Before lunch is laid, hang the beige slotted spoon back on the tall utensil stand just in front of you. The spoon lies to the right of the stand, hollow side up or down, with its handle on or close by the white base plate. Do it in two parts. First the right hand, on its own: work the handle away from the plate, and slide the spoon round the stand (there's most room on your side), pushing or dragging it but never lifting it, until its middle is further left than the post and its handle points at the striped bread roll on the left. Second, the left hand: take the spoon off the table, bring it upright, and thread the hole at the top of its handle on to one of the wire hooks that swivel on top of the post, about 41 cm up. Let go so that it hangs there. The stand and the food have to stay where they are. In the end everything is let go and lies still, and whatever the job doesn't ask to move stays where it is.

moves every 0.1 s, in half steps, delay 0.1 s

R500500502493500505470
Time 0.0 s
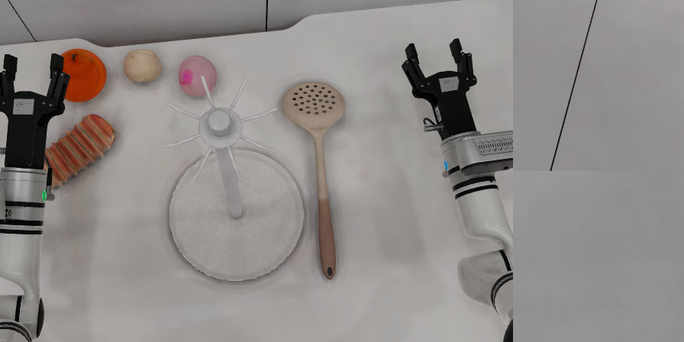C573 R565715358481498598597516519063e577669252 L429695344507479598596474488063e437668237

R500500502486500508470
R504486511477500516480
R508484514466500520495
R506482511462498519500
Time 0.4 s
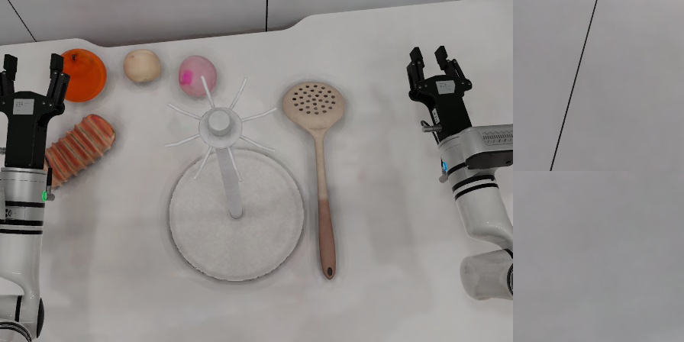C573 R564718357480512597595527516034e584656264 L429695344507479598596474488063e437668237

R508480510460498519500
R504486501458496516500
R500486498459494514500
R496488491457492510500
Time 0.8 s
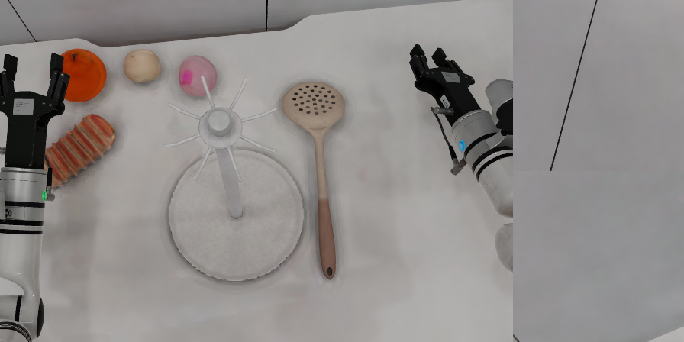C573 R563717356474538589589545507033e592634274 L429695344507479598596474488063e437668237

R492488486458490508500
R488488479458486506500
R485492473459484502500
R480496466458480494500
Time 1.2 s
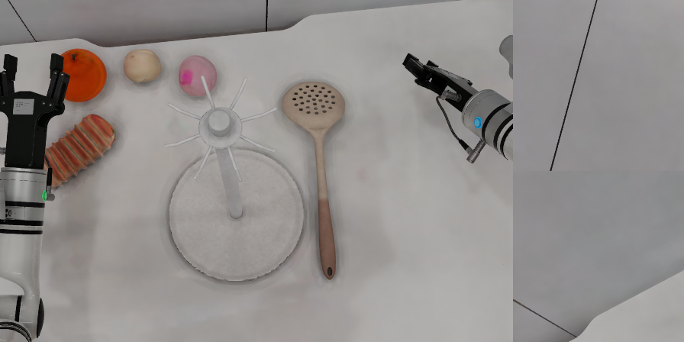C573 R559717351463562570584554497033e595617276 L429695344507479598596474488063e437668237

R477498471467480492500
R484498479478482490500
R457502467476476489500
R434510451466472487500
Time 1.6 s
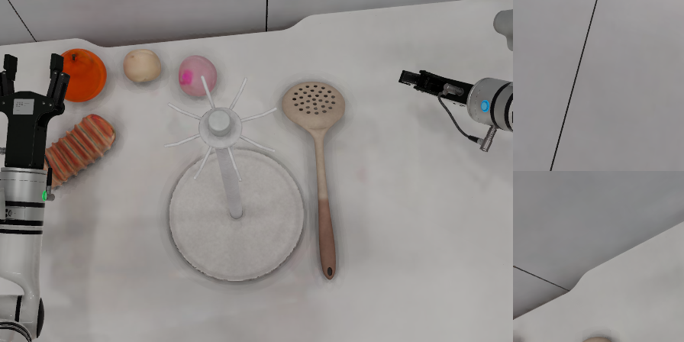C573 R558719344461578549587549491033e588608278 L429695344507479598596474488063e437668237

R409516444467468481500
R396522439470466476500
R394538435472470468500
R392546436477470463500
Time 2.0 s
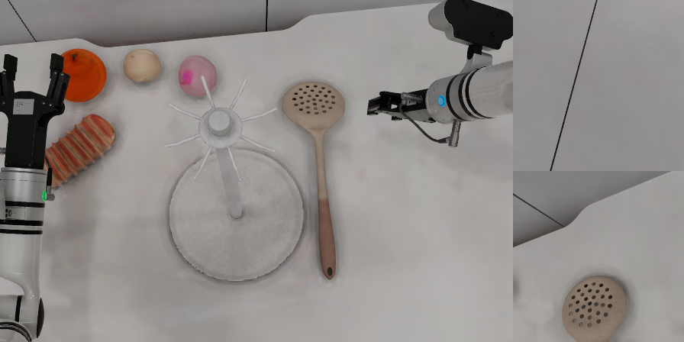C573 R545723334468592523594534494033e563607280 L429695344507479598596474488063e437668237

R398554440485474462500
R414558447493480462500
R446546465499486471500
R468532477503490482500
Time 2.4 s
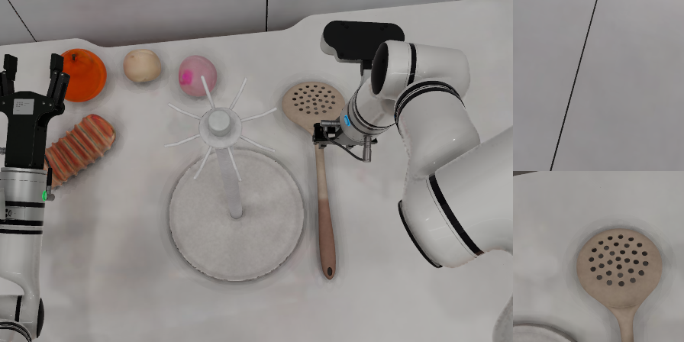C573 R529732325491599513600509503033e538616274 L429695344507479598596474488063e437668237

R494514491502496492500
R495504495
hold
hold
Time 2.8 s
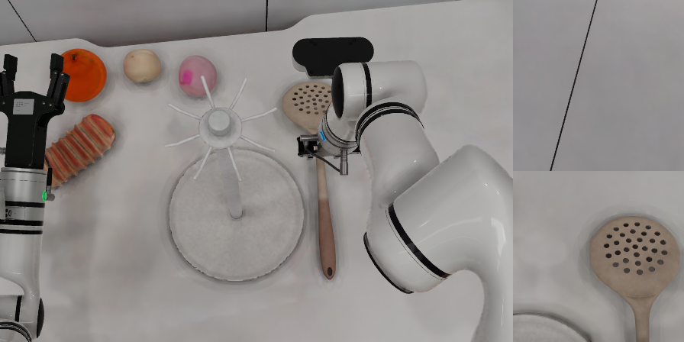C573 R526734323495599513600504506033e533620271 L429695344507479598596474488063e437668237

hold
R505516493
R507532485
R505552485500498498500
R499564494
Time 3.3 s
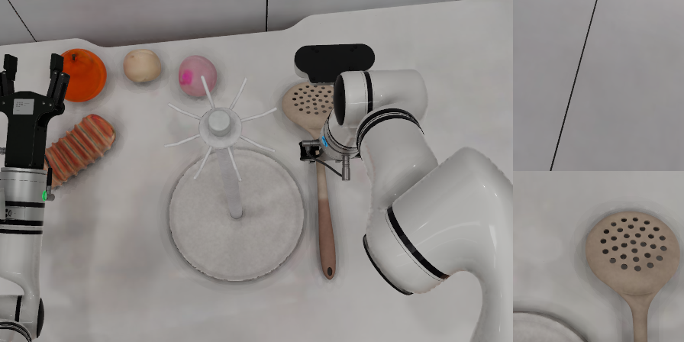C573 R527738322496599514600503507033e534622271 L429695344507479598596474488063e437668237

R496556497
R500546492
R501528496
R499520496
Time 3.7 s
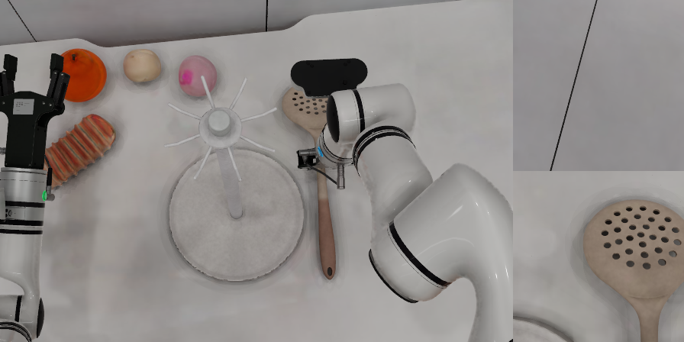C573 R527747323496599514600503507033e536632271 L429695344507479598596474488063e437668237

R499510496
R499506496
hold
hold
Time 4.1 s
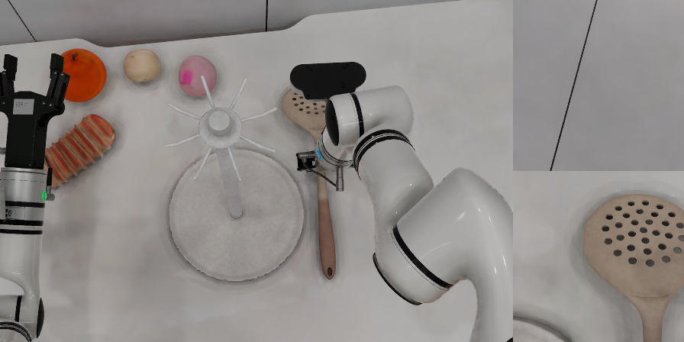C573 R527749322496599514600503507033e537634271 L429695344507479598596474488063e437668237

hold
hold
R500500498500500500476
R500500498500500500476
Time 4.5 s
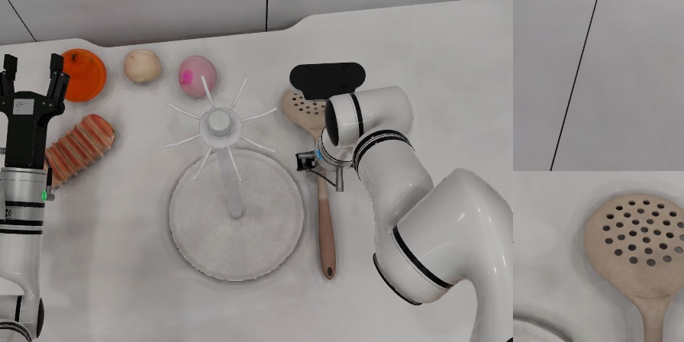C573 R527749322496599514600503507029e537634271 L429695344507479598596474488063e437668237

R498498502500500502484
R498498502500500502495
R500500502500500500495
R502500500500500500495
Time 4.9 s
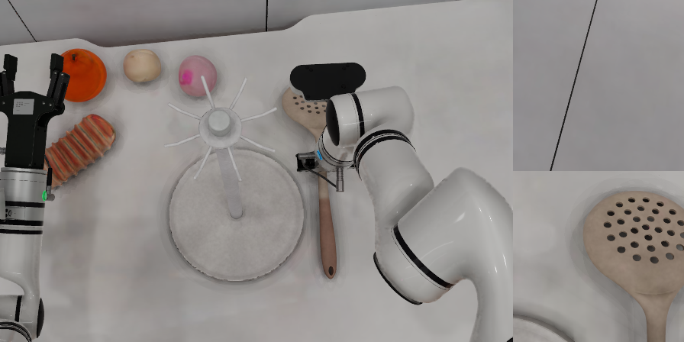C573 R527749322496599514600503507014e538634271 L429695344507479598596474488063e437668237

R503498496496502499505
R503494496492504500500
R509494485490512500500
R518496471492522500500
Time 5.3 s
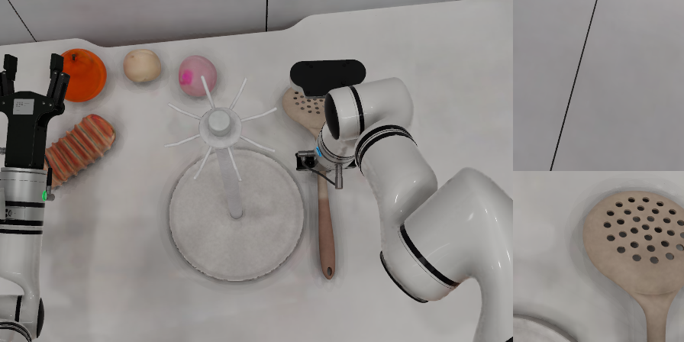C573 R527749321496599510600504504014e538635271 L429695344507479598596474488063e437668237

R517498452494532501500
R514494450498540502500
R510494447497542504500
R508494449497540504500
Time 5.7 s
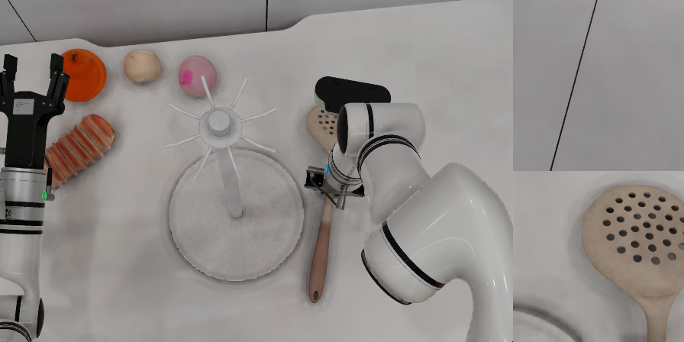C573 R530749311496600506598505480014e534628270 L429695344507479598596474488063e437668237

R502494447497540506500
R496496444497542507500e497460504
R492496446495542507500e503464505
R491496451495540505500
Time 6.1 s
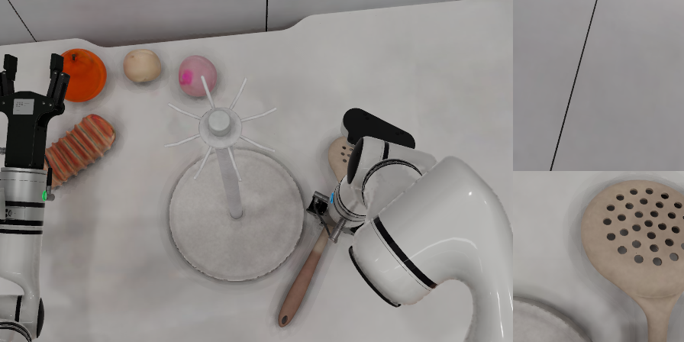C573 R530749298493600504587508452014e531621269 L429695344507479598596474488063e437668237

R481498452497540507500
R477500449495542507500
R478498455495542505500
R471500458495540507500
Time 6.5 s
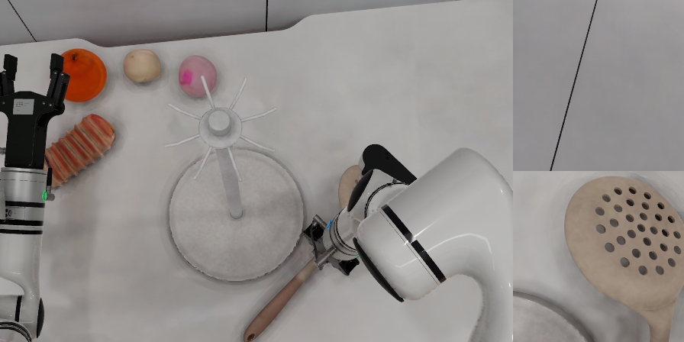C573 R526749286489599502569509428014e531616270 L429695344507479598596474488063e437668237

R467500459495542507500
R468500463495542505500
R466500465495542505500
R465500469495542505500
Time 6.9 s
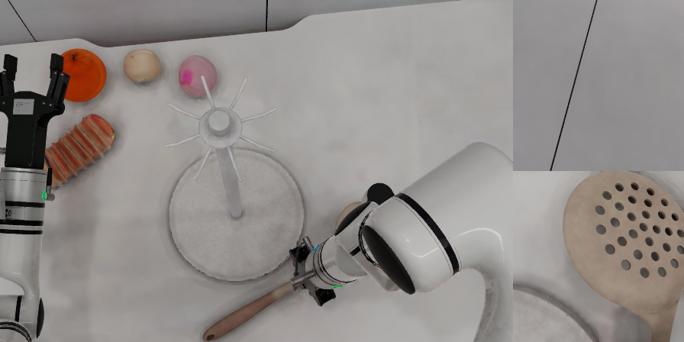C573 R518749277484599501545508411014e532615271 L429695344507479598596474488063e437668237

R466500475493546503500
R462502476493544503500
R452502474495540503500
R448502474495538503500e464504473
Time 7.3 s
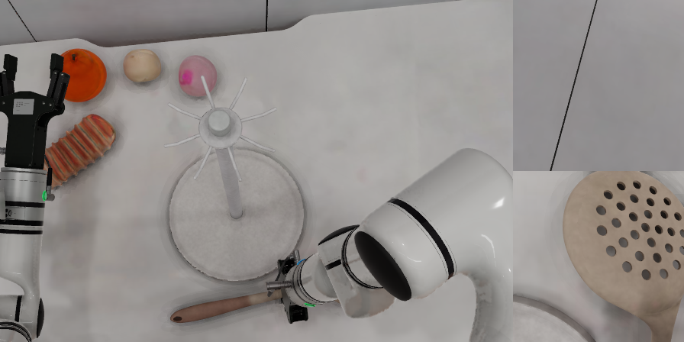C573 R510749272483599502514504401014e530615269 L429695344507479598596474488063e437668237

R447502480493538503500
R454502487491542502500
R454502495493542503500
R452502495493542503500
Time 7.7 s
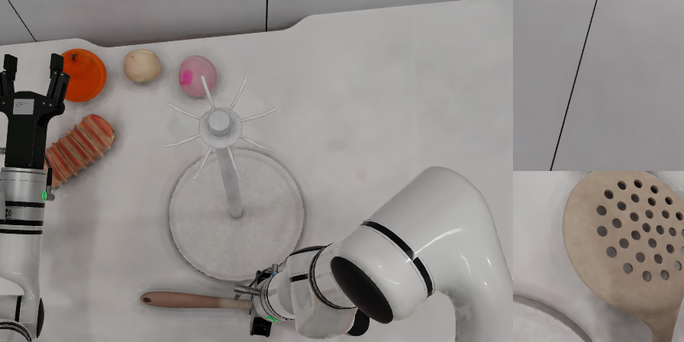C573 R500749268481598502485499401014e526616266 L429695344507479598596474488063e437668237

R447502498495540503500
R449502500495540503500
R446502504495538503500
R447502508497540504500
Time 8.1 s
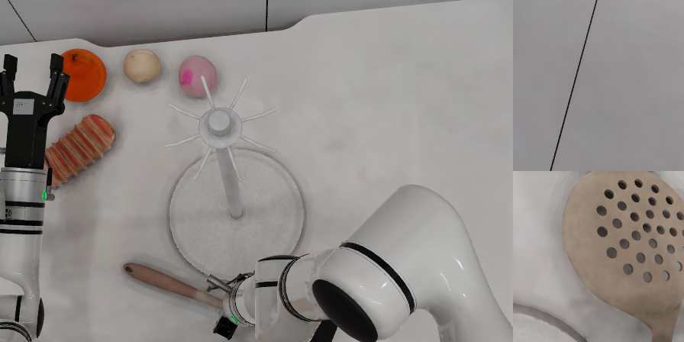C573 R489749267480598504456494410014e523618263 L429695344507479598596474488063e437668237

R448502514497540504500
R448502514498538502500e483520481
R456502518500536502500
R464502516502528502500
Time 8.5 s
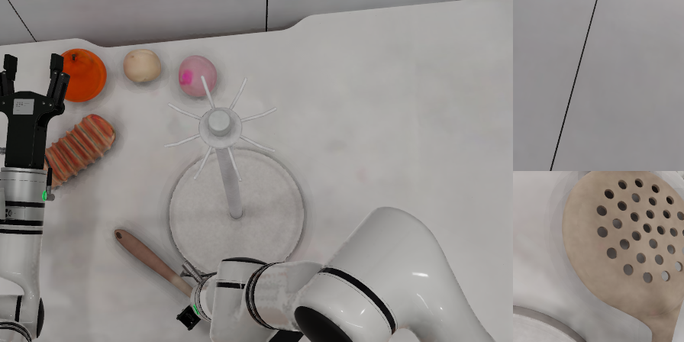C573 R479749270479598508432491427014e520621259 L429695344507479598596474488063e437668237

R476502510502518500500
R484500507500512500500
R493502505e502508502
R495500503
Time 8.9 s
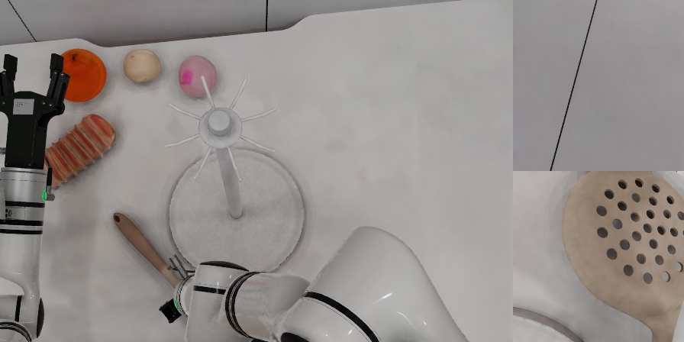C573 R474749272480597510423491436014e517623256 L429695344507479598596474488063e437668237

hold
hold
hold
R500500502502500500519 L500500500500500500470
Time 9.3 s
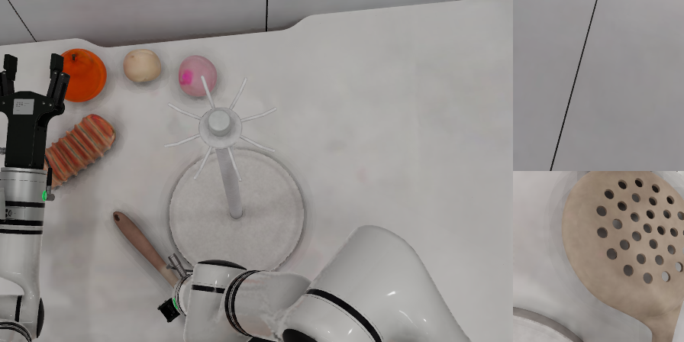C573 R474749272480597510423491437014e518623256 L429695344507479598596474488063e437668237

R500500502500500500519 L500500500500500500470
R500502500500498500515 L500500500500500500480
hold
hold
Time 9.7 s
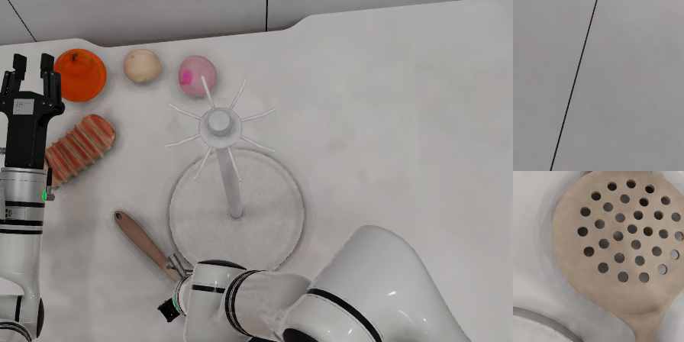C573 R474750272480597510423491437032e518623256 L429695344507479598596474488034e437668237

hold
hold
R500480502 L500506500493504497500
R497460506498500498500 L498512500487506491500
R521424506497494495500 L491524496472510486500
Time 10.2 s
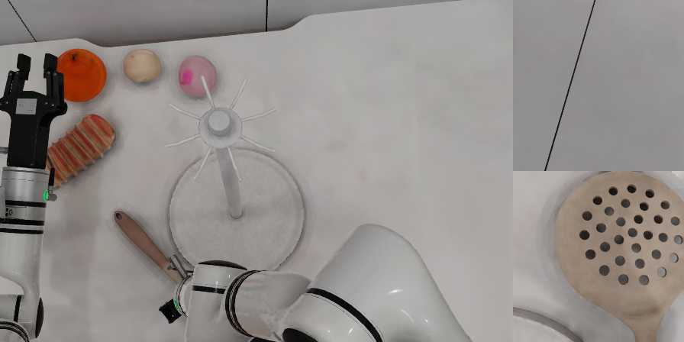C573 R475748272481598510423491436033e518620257 L431696344509482598595471486034e433666236

R551402502497490495500 L477528492461514480500
R585410502501484496500 L470534488454512483500e394428469
R600428501504478499500 L480536486454514485500e417428474
R618454498505476497500 L492542476453514489500
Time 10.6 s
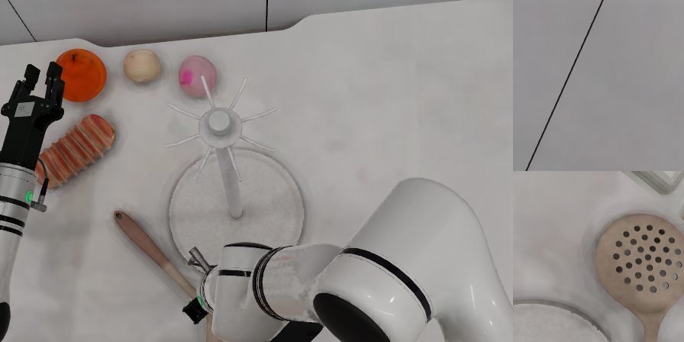C573 R488733270484598507430493429033e522603260 L431703343518507598587453487034e410654232

R616466498504476499500 L495542475451512491500
R620480501504478499500 L504538470451510491500
R620488503504478501500 L506534469452510495500
R619496507502480500500 L516536458450508496500
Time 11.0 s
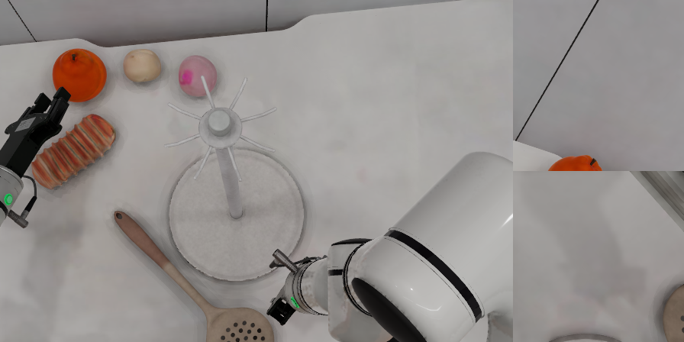C573 R514727271485599508443498418033e528593262 L432713336528539588582442499034e401638233

R619502507500484500500e558510550 L521532455451508501500e490432520
R610504511500486500500e574512559 L529532446451504501500e496442520
R606504518500494500500 L531540435450502507500
R571502514 L543540425450498507500
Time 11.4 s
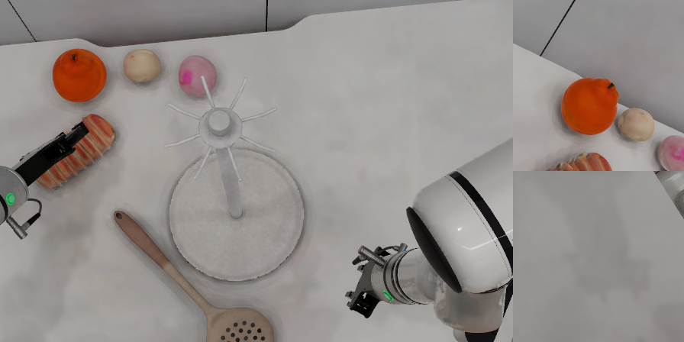C573 R539728274486599508456501410033e537595269 L438722324532568566580444519034e399625238

R543500508500498502500 L552530431454496507500
R517500505 L559536416451492509500
R506500503 L561540406451488511500e525520529
L571538404455488514500e534538533
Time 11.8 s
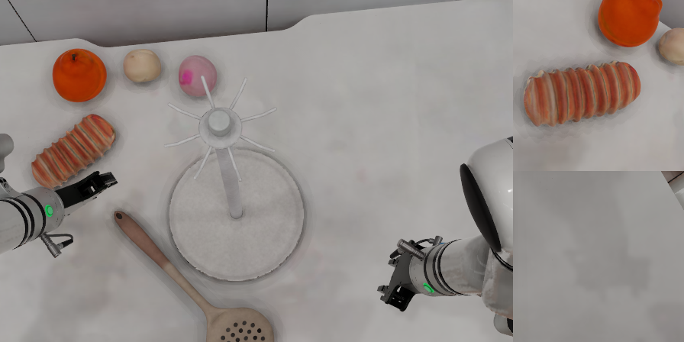C573 R547728276485599507457500410033e544596273 L448730308525588540580459543034e404620246

L568550391452482515500
L566548403458484516500
L565538425466484516500
L542530453477488512500e554546529
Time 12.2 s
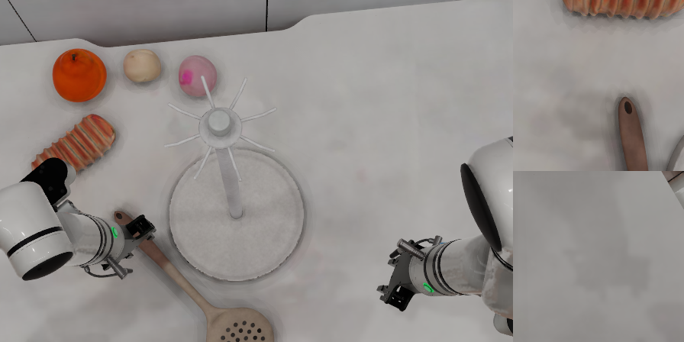C573 R547728276485599507457500410033e544596273 L459739288511599513575483563034e413627254

L525520476486494508500e535542511
L502514488493496505500
L502506492
hold
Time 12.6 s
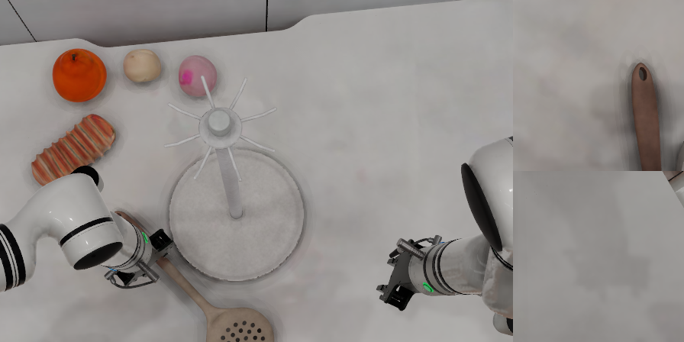C573 R547728276485599507457500410033e544596273 L464742284505600505573493568034e421633258

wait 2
L507512505495498505495
L516524511492496509495
L521532508493498507500
L515538499495500505500
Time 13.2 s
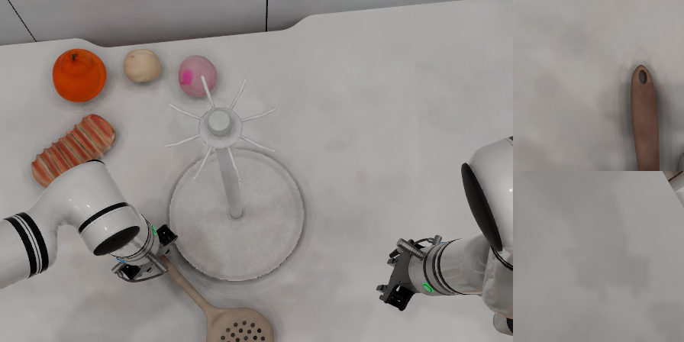C573 R547728276485599507457500410033e544596273 L465746286501600502572498570030e426635259

L503530494
L505518497e504524491
L502508502e498518491
L496504497
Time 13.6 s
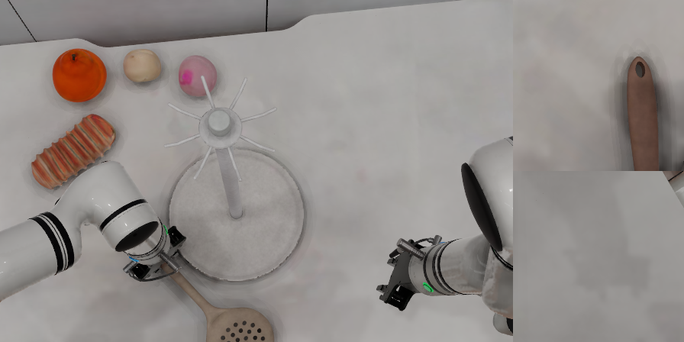C573 R547728276485599507457500410033e544596273 L466750286500600500572500570029e430640260

hold
hold
hold
L500500500500500500470
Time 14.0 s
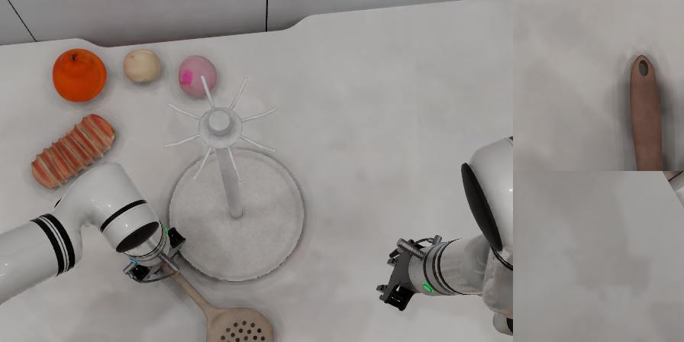C573 R547728276485599507457500410033e544596273 L466751285500600500572500570029e430641259

L500500500500500500470
L500500500500500500482
L500500500500500500482
L500500500500500500482
L500486500500502498490
L500472502503504494490
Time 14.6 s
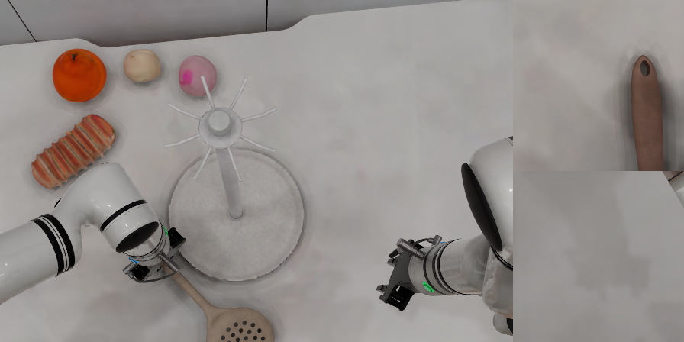C573 R547728276485599507457500410033e544596273 L466750285500600500572500570018e429640259

L495452505512514488490
L490442508520522481490
L485434513527526479490
L481432515530528479490
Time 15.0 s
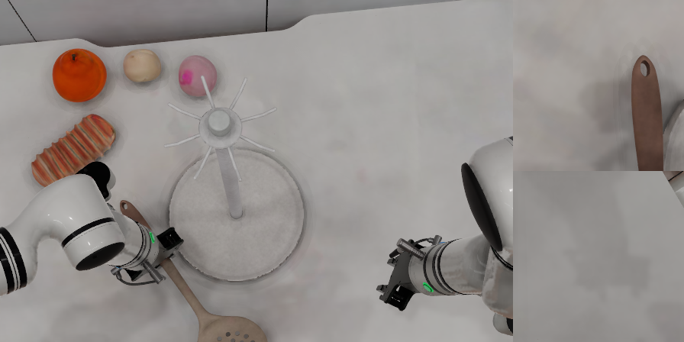C573 R547728276485599507457500410033e544596273 L467740286511599509580485558018e418634255

L482428511536528482490
L479428512540524485490
L482430509541524488490
L484432507543522490490
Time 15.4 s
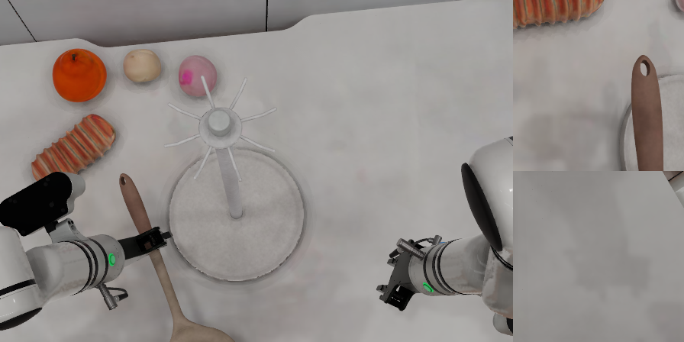C573 R547728276485599507457500410033e544596273 L466726288528591530586462533018e402626241

L487436502542520494490
L490438498544518496490
L495444495545518498490
L498450489545516498490
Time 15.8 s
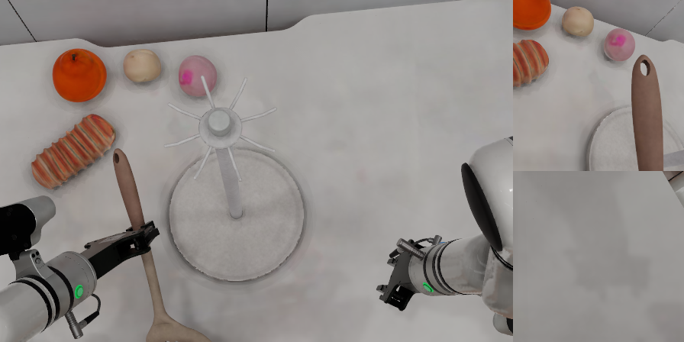C573 R547728276485599507457500410033e544596273 L465711290539576553588452505018e393625221

L505456487543512500490
L512458482542512502490
L518460481544510504490
L522462480546508505490
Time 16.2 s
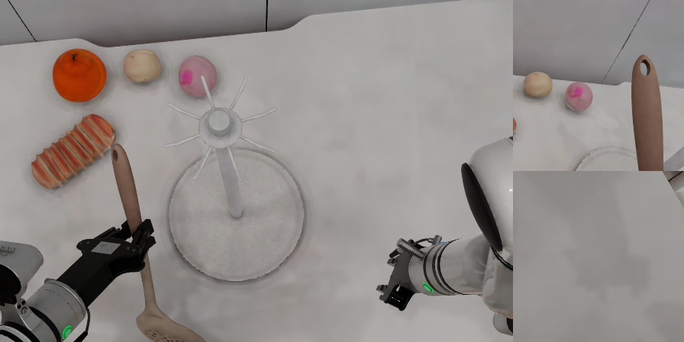C573 R547728276485599507457500410033e544596273 L466700289544556571588458478018e394635197

L528462479546504505490
L530464479546502507490
L537462479545500509490
L541460477545498511490
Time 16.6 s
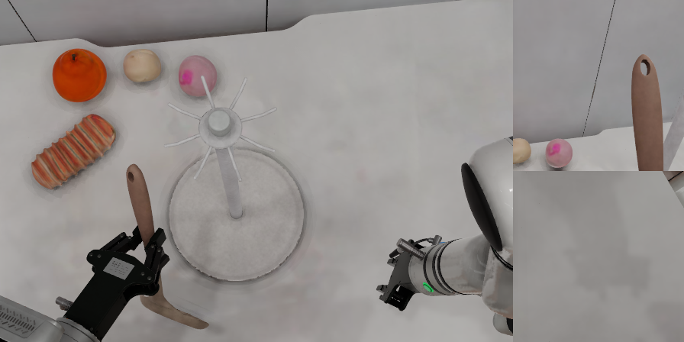C573 R547728276485599507457500410033e544596273 L472692286545532583589476461018e412648172

L543458478543494510490
L540458481539492510490
L527468489526492505490e603508471
L515478495516494503490
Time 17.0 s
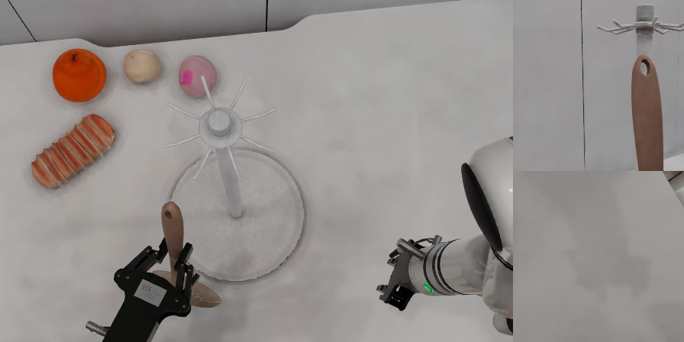C573 R547728276485599507457500410033e544596273 L480685281541511590591498459018e440655157

L507488497506498499490
L504494499
L502496500
L502496500
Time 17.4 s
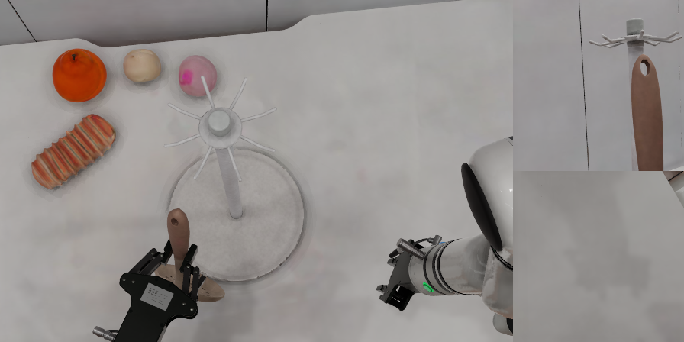C573 R547728276485599507457500410033e544596273 L482683281540508591592500460018e446655156

L502496500
L502496500
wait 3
L506486503
L507476505502500498490
L512466511
L513462515504500499490
L513466519
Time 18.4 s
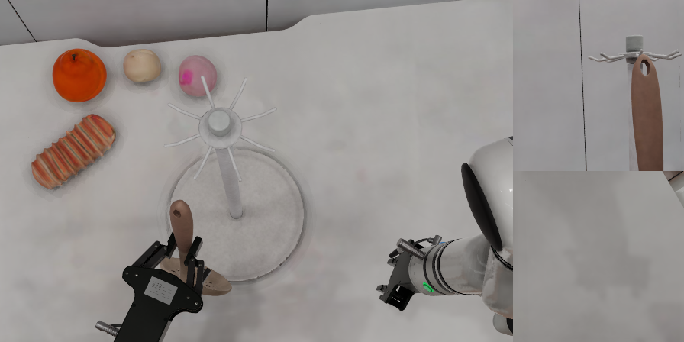C573 R547728276485599507457500410033e544596273 L484677282540505592592499460018e445655156

L512482523502500500490
L512492523
L510498520502500500490
L508502520504498499490
